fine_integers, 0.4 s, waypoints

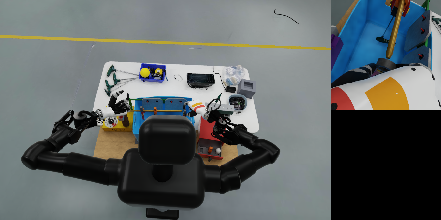R 423 -103 250, -3 75 -67, 92 29 28, 31, tips -41 125 185, -43 177 203, -47 126 145, -65 132 133, -87 137 128. L 416 220 418, 87 -33 37, 13 -57 -81, 31, tips 36 105 197, 39 171 208, 41 119 149, 61 124 139, 84 127 136. Camera -169 -10 1284, 50 2 -87, 6 -100 2
42262,-10272,25007,-13596,-21025,-9176,3130,-4062,12516,18541,-4329,17734,20263,-4654,12571,14500,-6498,13166,13280,-8735,13677,12834,41580,22017,41830,-11343,9867,-20846,3087,3610,10461,19655,3865,17075,20843,4122,11916,14924,6140,12395,13936,8420,12690,13645

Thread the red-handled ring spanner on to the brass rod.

42239,-9278,24974,-13592,-21039,-9222,0,-4063,12496,18548,-4328,17739,20263,-4653,12571,14498,-6498,13166,13280,-8740,13677,12842,41595,22036,41806,-11353,9872,-20835,3800,3614,10508,19655,3867,17031,20842,4122,11916,14924,6140,12395,13936,8421,12690,13647
